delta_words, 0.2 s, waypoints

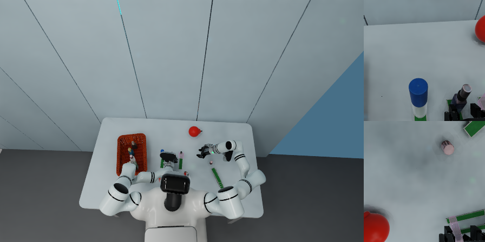R 132 1342 569, -49 84 23, -40 1 -92, 34. L -56 1429 570, 8 74 67, 99 -1 -11, 29. Camera 1470, 1 85 52, 100 -1 0

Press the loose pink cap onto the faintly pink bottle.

R right 95 down 50 near 31 tipnear 1 cw 2 open 1 L right 45 up 27 near 21 tipnear 5 tipleft 1 open 26
